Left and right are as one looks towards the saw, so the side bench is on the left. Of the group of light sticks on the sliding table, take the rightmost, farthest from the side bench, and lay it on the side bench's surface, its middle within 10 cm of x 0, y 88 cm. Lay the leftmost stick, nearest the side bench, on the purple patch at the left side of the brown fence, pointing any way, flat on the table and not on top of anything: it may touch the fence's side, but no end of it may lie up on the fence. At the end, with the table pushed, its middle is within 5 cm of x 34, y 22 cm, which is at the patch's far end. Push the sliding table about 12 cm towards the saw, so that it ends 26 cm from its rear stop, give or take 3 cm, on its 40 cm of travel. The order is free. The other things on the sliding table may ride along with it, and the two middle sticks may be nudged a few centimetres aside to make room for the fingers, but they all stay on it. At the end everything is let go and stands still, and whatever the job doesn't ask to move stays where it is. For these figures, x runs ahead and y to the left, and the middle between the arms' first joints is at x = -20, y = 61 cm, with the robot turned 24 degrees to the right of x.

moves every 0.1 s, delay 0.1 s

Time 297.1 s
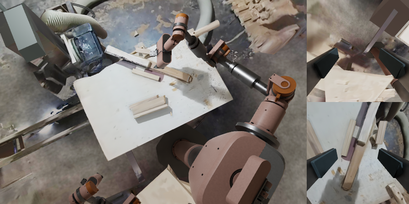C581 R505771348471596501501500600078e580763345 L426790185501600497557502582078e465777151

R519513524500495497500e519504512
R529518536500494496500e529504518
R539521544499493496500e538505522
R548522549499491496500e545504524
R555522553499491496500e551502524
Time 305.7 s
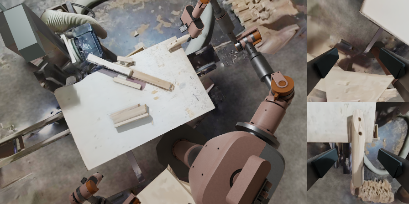C581 R547786391485598492455500589077e616760365 L426790187501600498561501579078e464777152

L499499536505521499500e493491511
L501499544506525498500e492489513
L503498550506528498500e490486515
L506497554506530498500e489484517
L510497557507532498500e489482518
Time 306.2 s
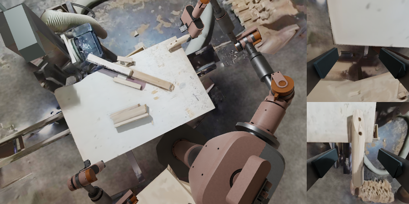C581 R547786391485598492455500589077e616760365 L426789209505600507590493543078e460771158

L514496560508534498500e489480519
L517495559509534498500e489478519
L520495558509534498500e489477519
L523495556509533498500e490475520
L525495554509532497500e491474520
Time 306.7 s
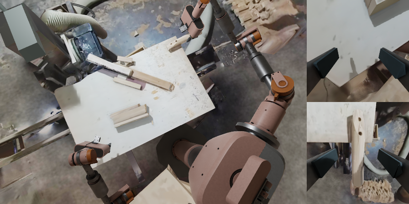C581 R547786391485598492455500589077e616760365 L435787239516597516597488479078e455760168

L526494550510531498500e492473519
L526494547510529498500e493473518
L523494543510526498500e494473518
L521494539510524499500e495473517
L519494535510521500500e496474515
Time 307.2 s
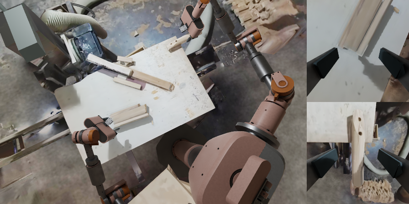C581 R547786391485598492455500589077e616760365 L448785265530593522570494429078e451747177

L516495531509519500500e497475514
L512495528509516500500e498476513
L509495525508513501500e498479511
L506495521507511501500e499481510
L504495518506509501500e500484508
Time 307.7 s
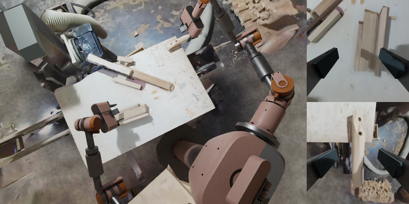C581 R547786391485598492455501589077e616760365 L455782280538589527543509410078e449735183

L502496514505507501500e500487506
L502498510504505501500e499491504
L501499506502502500500e499495501
Le500498500
hold
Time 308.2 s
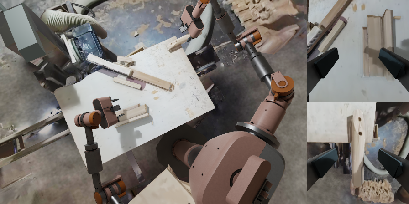C581 R547786391485598492455501589077e616760365 L456781285539587529534515407078e449730186

hold
hold
hold
L501504501501500498492
L501509502502501496492
L501512503503501494480
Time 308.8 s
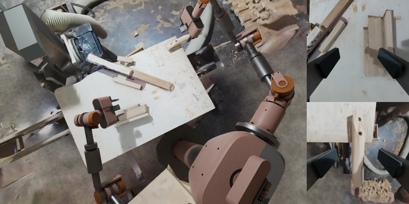C581 R547786391485598492455501589077e616760365 L456781286541586530534516407072e450730186

L502514503502500494482
L502514504502500494494
L502510503502501495500
L501510502501500495485
L501512503501500495485
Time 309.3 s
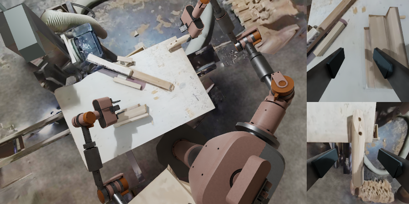C581 R547786391485598492455501589077e616760365 L457787287550581533534517407050e452733188

L502514503502501494495
L502509502501500496500
L501508501
L501510501501500499500
L501510500
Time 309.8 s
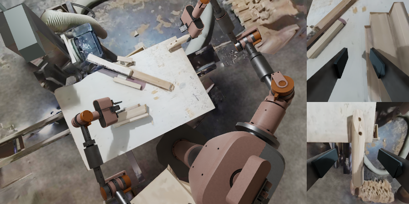C581 R547786391485598492455501589077e616760365 L458793289555576534534517407041e454733190

L500509499e500498501
L502505495e495503494
L503501491
L503501489
L503501489
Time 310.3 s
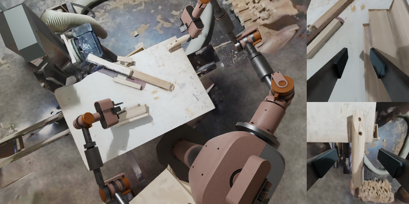C581 R547786391485598492455501589077e616760365 L459795287555576535535517408041e452736187

L504501488
L504501487
L502506493
L500510498
L499510502
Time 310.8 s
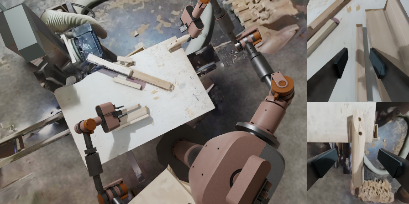C581 R547786391485598492455501589077e616760365 L460796283555576535535518408041e450741181

L499510502
L499507502
L499505501
L500503501500500500460
L500501501500500500460
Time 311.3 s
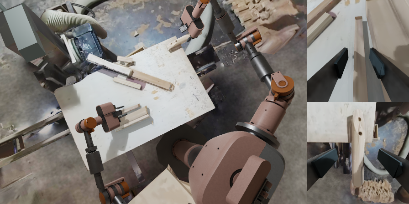C581 R547786391485598492455501589077e616760365 L460801283555576534534517408031e451741182

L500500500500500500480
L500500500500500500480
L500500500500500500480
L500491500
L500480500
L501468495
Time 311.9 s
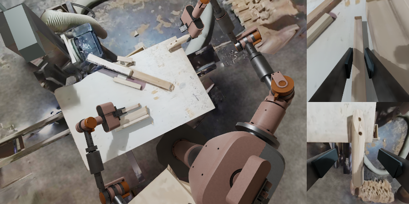C581 R547786391485598492455501589077e616760365 L460799283555576534534516408021e451741182

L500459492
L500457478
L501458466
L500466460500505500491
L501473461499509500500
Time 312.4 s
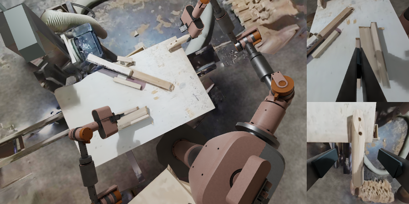C581 R547786391485598492455501589077e616760365 L461778273556576534533517407000e444738172

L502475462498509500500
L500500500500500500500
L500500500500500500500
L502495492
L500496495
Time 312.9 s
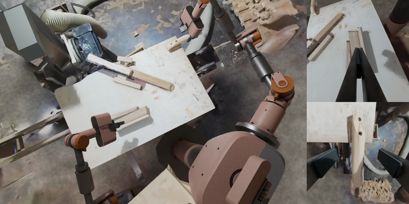C581 R547786391485598492455501589077e616760365 L462773264559576528526514405000e441737167

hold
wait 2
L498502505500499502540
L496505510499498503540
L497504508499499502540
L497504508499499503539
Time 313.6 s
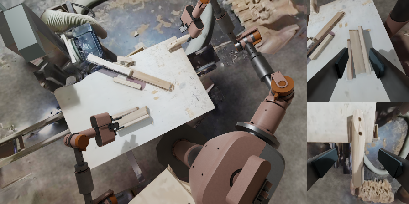C581 R547786391485598492455501589077e616760365 L461773265557578528527515405046e441736168

L496505511499498504526
L496505513499498504505e508503513
L496505512499499503500e508504513
L497505511500499503500
L498503506
